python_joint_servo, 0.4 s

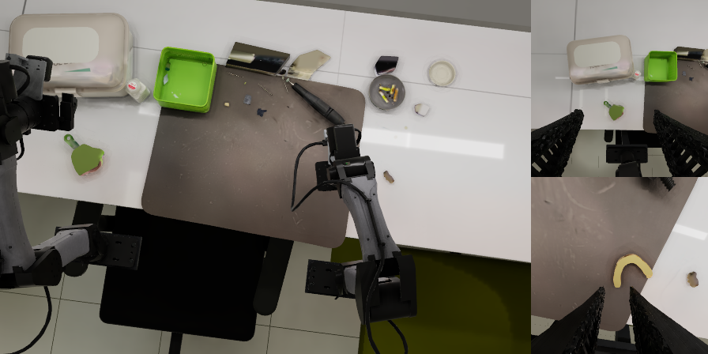R joints 16 83 49 -50 -2 3, 241 -235 66, 10 6 -99, 21 -98 -3, 34. L joints 12 77 99 -83 6 11, 280 353 320, 48 0 -88, -1 -100 -1, 94. Camera 49 -103 1337, 13 2 -99, 13 -99 0
right.servo_j([0.278, 1.444, 0.863, -0.870, -0.027, 0.060])
right.gripper.move(0.034)
left.servo_j([0.201, 1.349, 1.727, -1.455, 0.103, 0.185])
left.gripper.move(0.094)

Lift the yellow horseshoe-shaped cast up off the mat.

right.servo_j([0.290, 1.477, 0.821, -0.825, -0.029, 0.076])
